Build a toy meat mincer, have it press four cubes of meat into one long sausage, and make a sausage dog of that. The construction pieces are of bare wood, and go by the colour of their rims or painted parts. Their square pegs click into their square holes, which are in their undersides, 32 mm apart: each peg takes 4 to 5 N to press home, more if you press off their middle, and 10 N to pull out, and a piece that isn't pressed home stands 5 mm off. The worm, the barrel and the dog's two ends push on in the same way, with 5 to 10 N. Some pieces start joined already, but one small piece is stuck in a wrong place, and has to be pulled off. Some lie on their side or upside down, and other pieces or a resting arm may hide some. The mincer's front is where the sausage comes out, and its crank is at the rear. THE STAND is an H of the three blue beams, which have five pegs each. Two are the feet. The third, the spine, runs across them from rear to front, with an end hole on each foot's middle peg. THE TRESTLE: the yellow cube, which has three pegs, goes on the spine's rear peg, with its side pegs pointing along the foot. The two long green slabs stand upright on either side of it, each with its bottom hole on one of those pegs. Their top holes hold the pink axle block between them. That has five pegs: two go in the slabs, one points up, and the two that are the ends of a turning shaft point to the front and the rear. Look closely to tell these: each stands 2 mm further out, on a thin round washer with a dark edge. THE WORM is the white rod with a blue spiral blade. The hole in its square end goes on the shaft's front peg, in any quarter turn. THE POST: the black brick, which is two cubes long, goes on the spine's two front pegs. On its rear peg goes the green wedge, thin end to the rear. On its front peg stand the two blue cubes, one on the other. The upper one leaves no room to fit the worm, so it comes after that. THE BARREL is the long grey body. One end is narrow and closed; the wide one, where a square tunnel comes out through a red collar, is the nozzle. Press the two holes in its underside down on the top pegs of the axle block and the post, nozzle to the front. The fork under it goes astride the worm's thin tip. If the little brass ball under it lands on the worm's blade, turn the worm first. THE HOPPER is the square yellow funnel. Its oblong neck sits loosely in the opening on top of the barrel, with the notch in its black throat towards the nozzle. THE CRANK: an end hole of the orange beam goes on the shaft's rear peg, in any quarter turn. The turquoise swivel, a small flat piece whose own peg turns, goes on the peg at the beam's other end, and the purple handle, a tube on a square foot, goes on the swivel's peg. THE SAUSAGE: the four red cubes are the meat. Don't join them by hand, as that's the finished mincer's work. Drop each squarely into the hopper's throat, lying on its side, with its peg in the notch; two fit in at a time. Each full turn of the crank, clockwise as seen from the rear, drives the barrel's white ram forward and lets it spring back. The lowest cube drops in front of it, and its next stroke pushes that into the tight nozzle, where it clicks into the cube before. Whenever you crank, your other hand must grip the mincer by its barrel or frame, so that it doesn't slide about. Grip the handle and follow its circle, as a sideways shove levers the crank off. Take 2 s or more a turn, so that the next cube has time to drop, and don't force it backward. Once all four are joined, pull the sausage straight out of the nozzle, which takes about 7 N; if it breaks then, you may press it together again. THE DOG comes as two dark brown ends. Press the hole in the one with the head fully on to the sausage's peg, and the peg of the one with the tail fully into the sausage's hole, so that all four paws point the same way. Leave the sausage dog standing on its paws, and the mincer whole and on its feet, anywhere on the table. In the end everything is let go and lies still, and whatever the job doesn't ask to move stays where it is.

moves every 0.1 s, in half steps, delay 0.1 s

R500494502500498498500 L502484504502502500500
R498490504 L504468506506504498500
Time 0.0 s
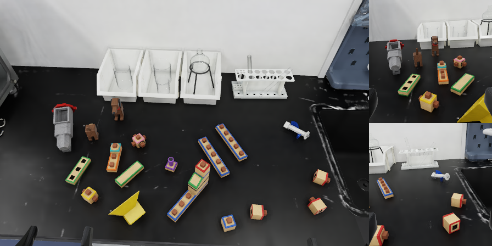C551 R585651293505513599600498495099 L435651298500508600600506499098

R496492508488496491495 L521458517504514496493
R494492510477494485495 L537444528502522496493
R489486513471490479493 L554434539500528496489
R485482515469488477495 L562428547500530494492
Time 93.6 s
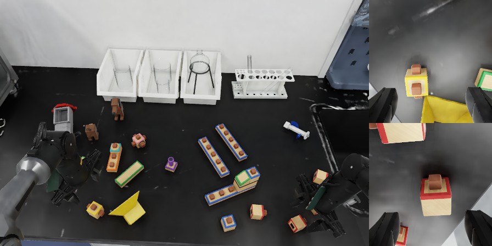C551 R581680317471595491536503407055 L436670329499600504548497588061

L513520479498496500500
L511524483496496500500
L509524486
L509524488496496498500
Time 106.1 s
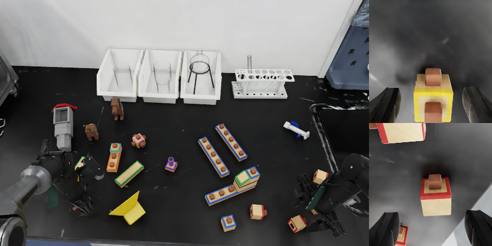C551 R581680317471595491536503407055 L427688327499600501571501430055

L506494500
L506478500
L504462500
L506440502502498496500
L506424504504496496500
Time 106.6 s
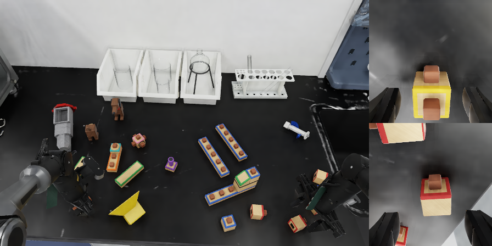C551 R581680317471595491536503407055 L427685326499600500571500430055

L506422506506488492500
L506428508508482490500
L504440510509470486500
L505450512511460483500
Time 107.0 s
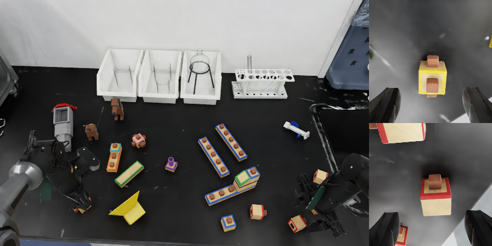C551 R581680317471595491536503407055 L427676327503600502576500435055

L505456514513454481500
L505458514513452479500
L503462514511450479500
L503464514511450479500
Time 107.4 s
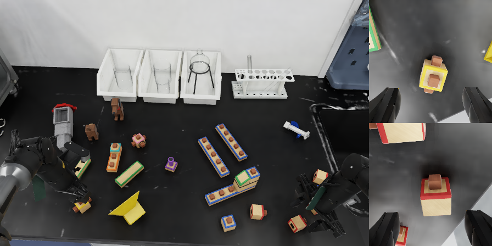C551 R581680317471595491536503407055 L427672328510599508590495456055

L503466514509450478500
L503468512509450478500
L502470510507450478500
L502472508507452476500
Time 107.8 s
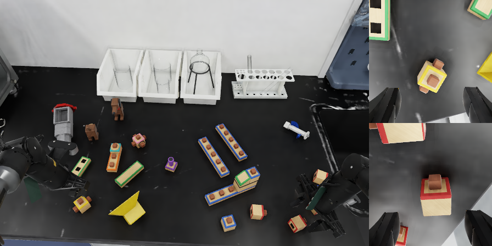C551 R581680317471595491536503407055 L426669329516598514597487481055

L504478504503452476500
L504482502503452474500
L506484502501452474500
L506484502501452474500
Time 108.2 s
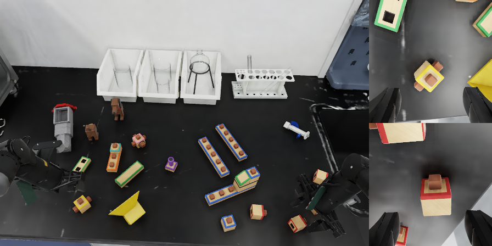C551 R581680317471595491536503407055 L425668329522596518597477506055

L506484502501450474500
L506486502501450474500
L506486504501452472500
L504486506501452472500
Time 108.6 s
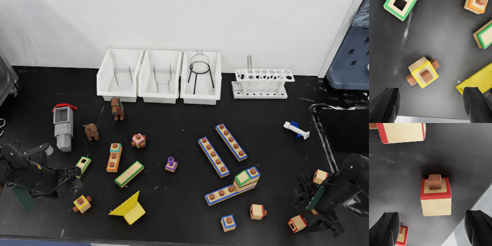C551 R581680317471595491536503407055 L424667327527594521589467531055

L504486506499452472505
L504486504499452472505
L506486504499452472500
L506486506499452470500
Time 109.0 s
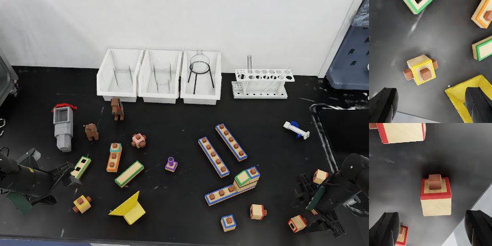C551 R581680317471595491536503407055 L423667326532591525575459553060

L506486506499452470500
L504486506497452470500
L506486508499466478500
L508486510503480486500
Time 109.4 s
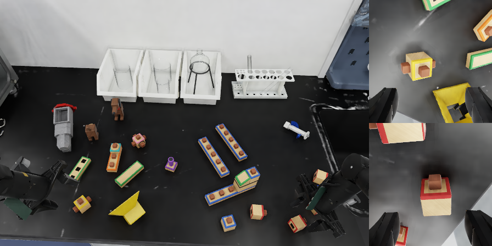C551 R581680317471595491536503407055 L422667326536589529555454570060

L511486512506490490500
L511486512506492492500
L511486512506494492500
L510486510506494492500
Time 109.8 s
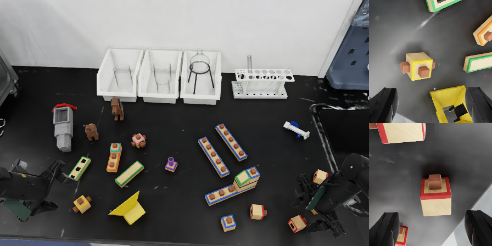C551 R581680317471595491536503407055 L422667326536588530553454571060

L510486510504494492500
L510486510504494492500
L511484512506494492500
L511484512506494494500
L509486512506494494500
L511486512506496492500
L511486512506496492500
L510486510506496492500
L508486510501482486500
L506488508499468478500
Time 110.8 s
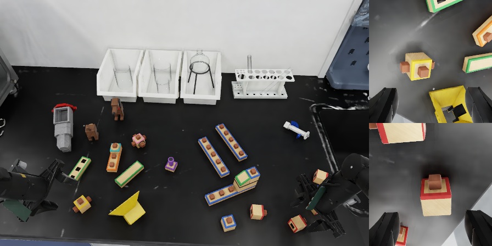C551 R581680317471595491536503407055 L422667326536588531552454572060

L504488506497458470500
L504488506496454468500
L504488506496454468500
L506488506496454468500
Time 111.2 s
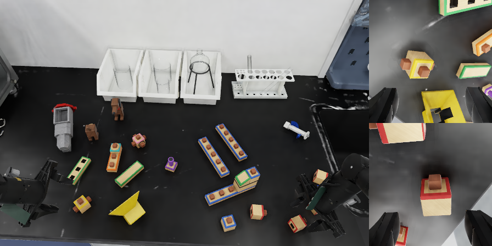C551 R581680317471595491536503407055 L421668325538585535529452583060

L506488506494454466500
L506490506494454464500
L506492504492454464500
L506494504492454464500
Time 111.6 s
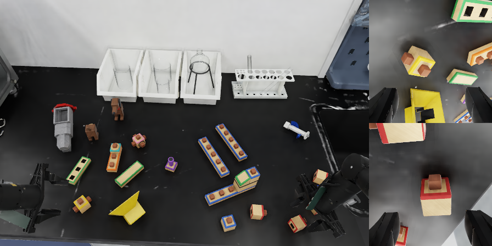C551 R581680317471595491536503407055 L420669324541582540502455590060

L506494504492456464500
L508496504492456462500
L508498502490456462500
L510500502490456462500
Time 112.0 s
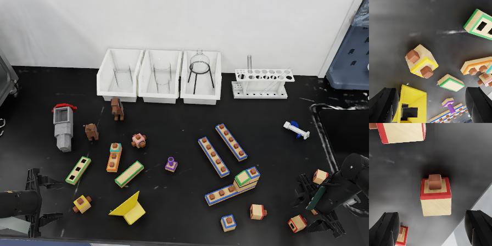C551 R581680317471595491536503407055 L419670323543579544476463590060

L510504502488458461500
L512506499488458459500
L512508499486460459500
L514514497484460457500
